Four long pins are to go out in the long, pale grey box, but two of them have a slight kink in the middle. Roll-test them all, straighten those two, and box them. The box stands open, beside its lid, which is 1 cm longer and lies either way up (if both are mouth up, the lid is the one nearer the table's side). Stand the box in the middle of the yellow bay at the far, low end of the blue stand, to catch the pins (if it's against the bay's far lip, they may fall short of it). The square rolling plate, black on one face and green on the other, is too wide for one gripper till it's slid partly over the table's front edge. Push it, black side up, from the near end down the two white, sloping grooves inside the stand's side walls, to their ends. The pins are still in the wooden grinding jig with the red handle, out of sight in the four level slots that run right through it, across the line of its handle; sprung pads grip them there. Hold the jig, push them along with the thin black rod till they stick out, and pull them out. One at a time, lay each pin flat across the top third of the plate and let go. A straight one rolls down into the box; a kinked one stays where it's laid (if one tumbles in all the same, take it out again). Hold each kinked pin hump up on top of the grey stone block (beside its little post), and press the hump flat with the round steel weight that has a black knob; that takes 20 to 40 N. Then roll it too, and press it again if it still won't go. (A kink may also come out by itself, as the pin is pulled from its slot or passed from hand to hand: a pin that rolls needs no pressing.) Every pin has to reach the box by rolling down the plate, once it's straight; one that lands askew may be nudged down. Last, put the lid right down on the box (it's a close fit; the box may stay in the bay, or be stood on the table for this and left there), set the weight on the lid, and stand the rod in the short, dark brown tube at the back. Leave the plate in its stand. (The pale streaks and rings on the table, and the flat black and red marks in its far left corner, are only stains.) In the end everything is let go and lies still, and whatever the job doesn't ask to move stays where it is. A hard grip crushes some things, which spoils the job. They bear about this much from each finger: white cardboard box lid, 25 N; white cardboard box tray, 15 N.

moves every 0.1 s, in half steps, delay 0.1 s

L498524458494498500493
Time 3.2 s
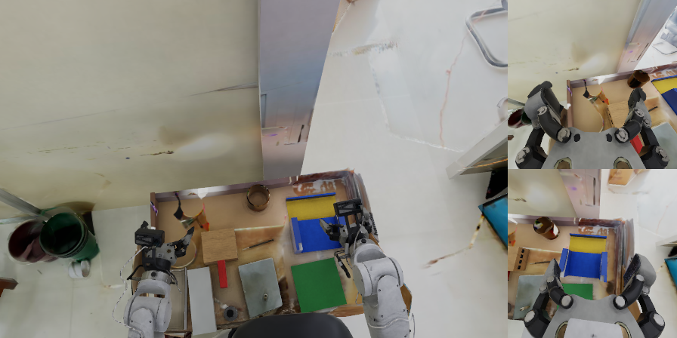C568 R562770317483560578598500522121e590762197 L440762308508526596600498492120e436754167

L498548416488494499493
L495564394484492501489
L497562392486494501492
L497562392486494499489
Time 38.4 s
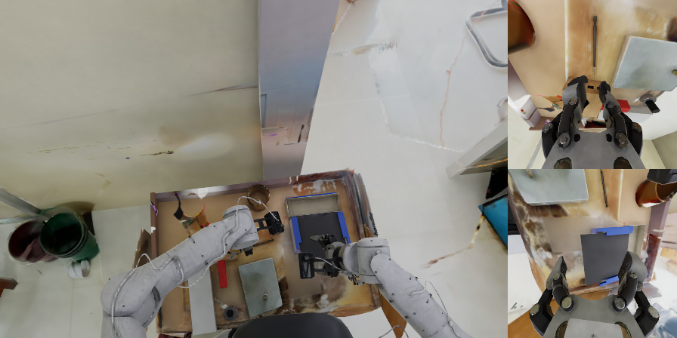C568 R544789290455588513490480598107e622739220 L495808302506600502533500405019e432722252

R496470554468492499505e479442613 L500524492
R508480538496498496500
R502498506
hold
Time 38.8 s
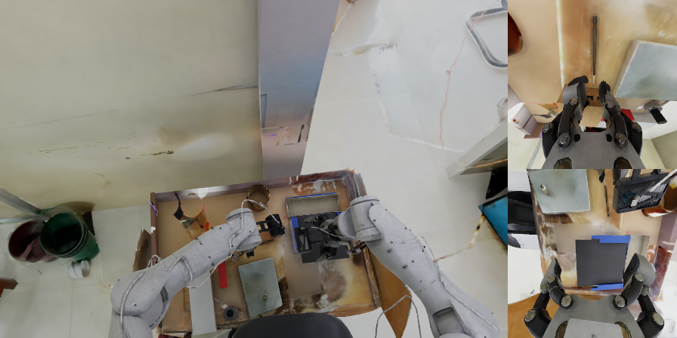C568 R541785298454588493484500599118e619731240 L495813301505600501533500405019e436724252

hold
hold
L502522498
L506544496500504500500
L504544492
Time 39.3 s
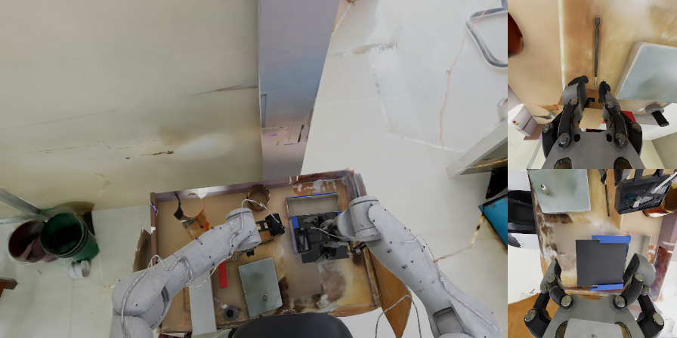C568 R541785298454588493484500599118e619731240 L495816302505600502532500405019e437725251

L500532494
L498516498
L500506496
L502502496
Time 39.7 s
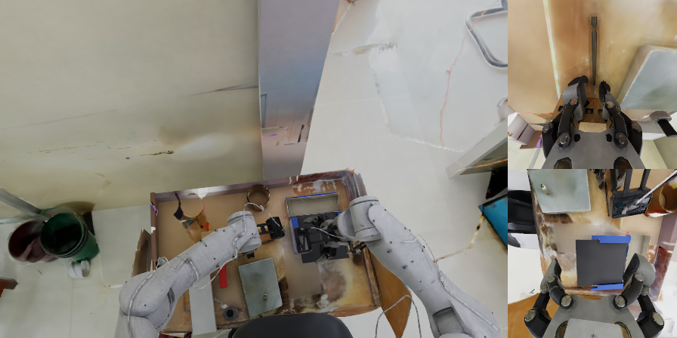C568 R541785298454588493484499599118e619731240 L496821301505600501531500405019e439727251

hold
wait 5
L500500500500500500481
L500500500500500500481
L500500500500500500493
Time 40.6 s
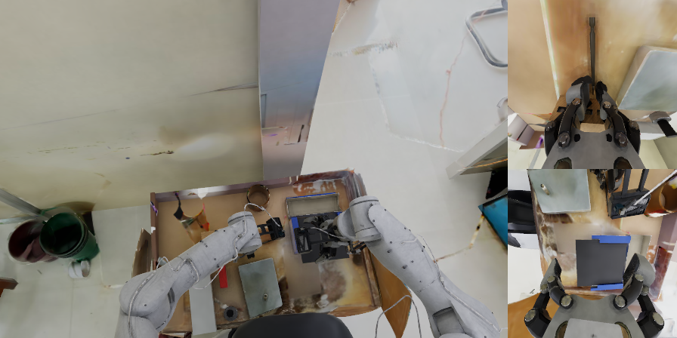C568 R541785298454588493484499599118e619731240 L496821301505600501531500405006e439727251

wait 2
L500500500500500500495
L494452500
L488404499
L476394507
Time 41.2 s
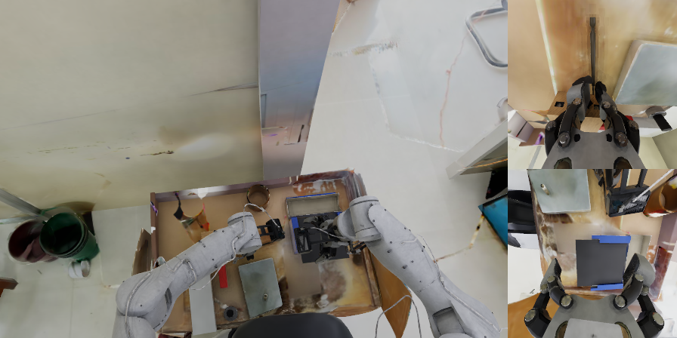C568 R541785298454588493484499599118e619731240 L495816299504600500531499405005e436725251

Re512474509 L464410502504502498495
Re514470511 L428448491502506498495
R506498502 L404472488502508498495
R454508506497500514500 L387490481500506500495e407462468
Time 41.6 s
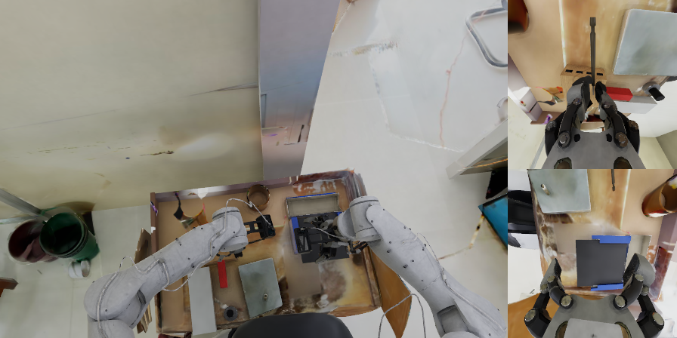C568 R541785298454588493484499599118e619729242 L484802298505600501528499404005e422719249

R406518508495502530500 L389496477500508500495e414460462
R382526505492500536500 L381496479502510502495
R384528505492500534500e443536521 L383496477502508502495
R384526507492500534500e443526525 L385496477500508502495
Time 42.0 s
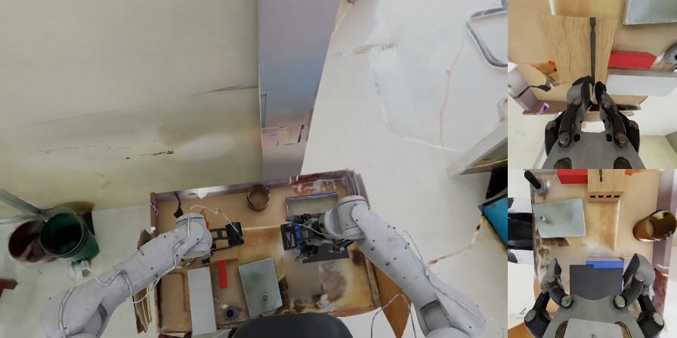C568 R523788300437577491484499599118e612735244 L461801293505600501522500402005e404712240

R388526507492500534500 L387498475500508500495
R388528507493500532500 L399512477500506500495
R386534503493500532500 L411526476500504500495
R400556502493500520500 L445560478
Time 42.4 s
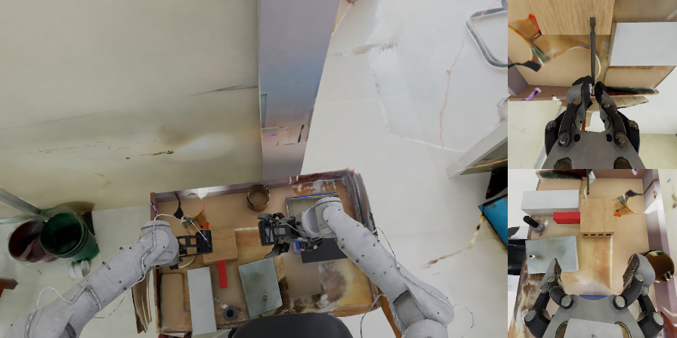C568 R500793302420559489485498599118e598741248 L440802289505600502516501401005e393708230

R414578500494500510500e411508528 L465588482
R452550500e449496522 L489562485
R490518502 L494522492
R500500504
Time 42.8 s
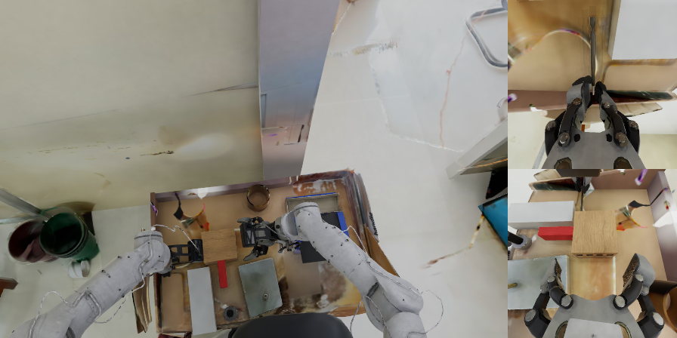C568 R486804302416553487484500599118e584743252 L433814286505600501516500401005e393712227

L498498504
L498498504
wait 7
R476520497 L502498502500504500495
R450540492502500500500 L502498502
R449536488
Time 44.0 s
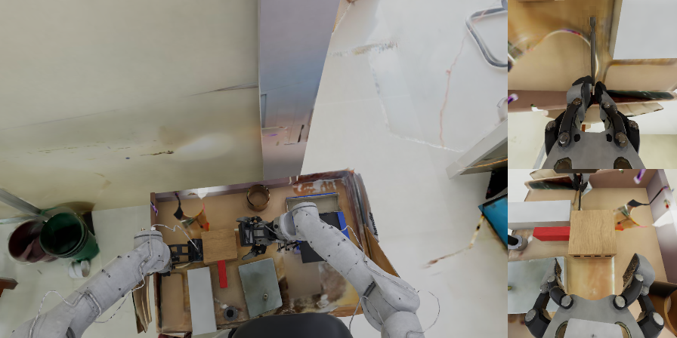C568 R483806302416553487485499599118e582743252 L433814286505600501515500401005e393712227

R462526492e463490514
R484514499500500500460e483488513
R498504502502498498460
R502498502500500500460
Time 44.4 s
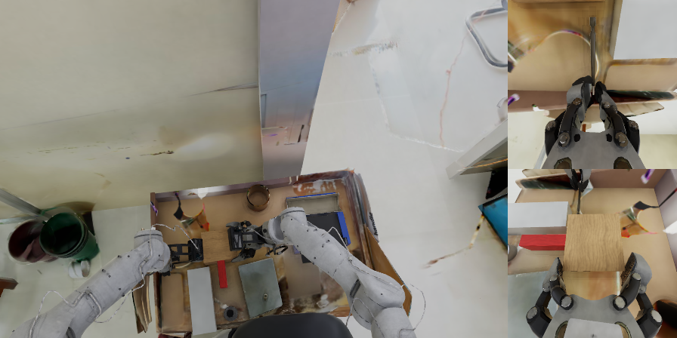C568 R477811300416553487485499599111e575742254 L434814286505600501515500401005e393712228

R502498502500500500460
R502498502500500500460
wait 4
L510500502
L518500503
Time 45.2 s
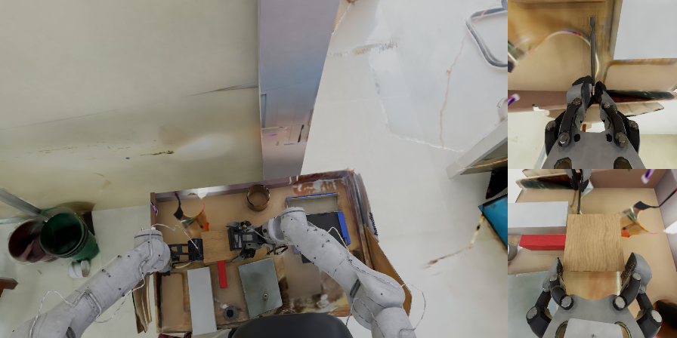C568 R477811300416553487484499599111e575742254 L434814286505600501514500401005e393712228

L522500503
L522500503
L536500504
L550498506
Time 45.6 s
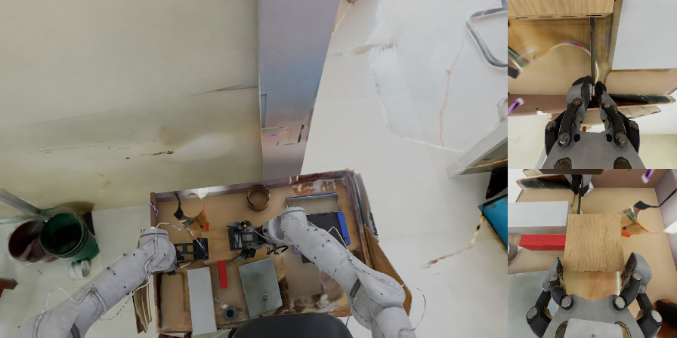C568 R477811300416553487484499599111e575742254 L438814287505600501515500401005e395713230

L556498507
L560498509
L546500506
L536498506
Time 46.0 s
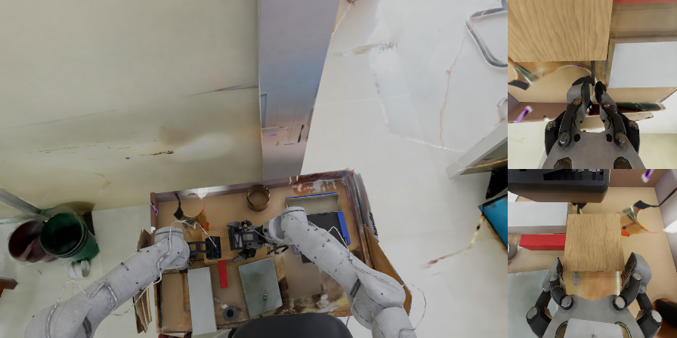C568 R477811301416553487484499599111e575742254 L448814288504600501514500401005e399715233

L484498497
L440498491
L412500488
L413502484
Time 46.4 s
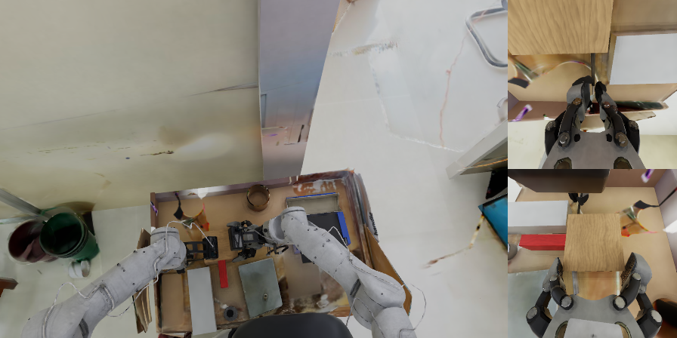C568 R477811301416553487484499599111e575742254 L442814288505600501514500401005e397714232

L449502512
L480504539
L516500535
L531498519
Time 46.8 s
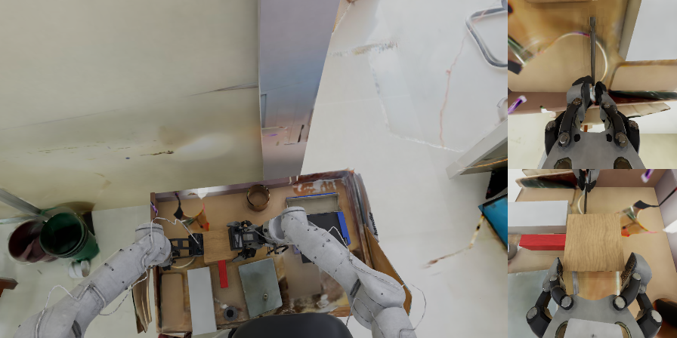C568 R477811301416553487484499599111e575742254 L434814291505600500514500401005e396713231

L546500508
L550498508
L552498508
L560498509
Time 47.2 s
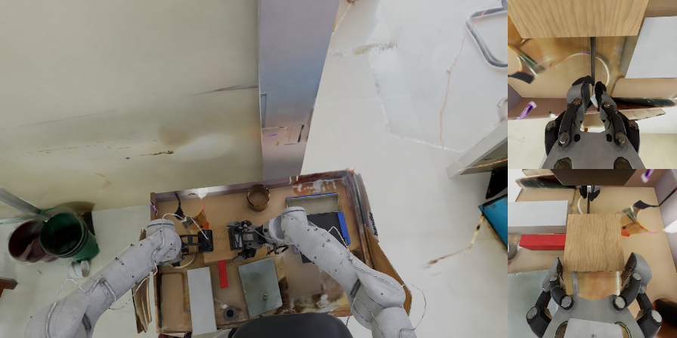C568 R477811301416553487484499599111e575742254 L442814294504600501514500401005e399714235

L548498506
L536498506
L482500497
L440500491
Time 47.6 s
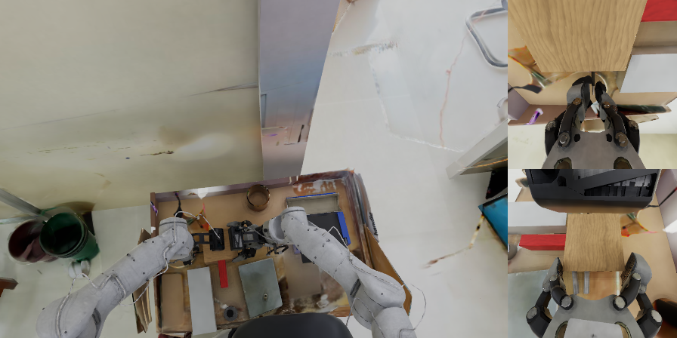C568 R477811301416553487484499599111e575742254 L449814295505600501514500401005e402715237

L413500486
L415502484
L449502512
L480504539
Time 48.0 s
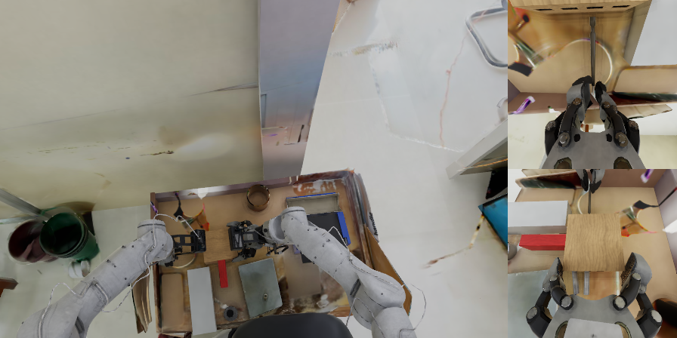C568 R477811301416553487485499599111e575742254 L434814294505600501514500401005e397713232

L516500537
L529498519
L544500508
L550500508e523498525
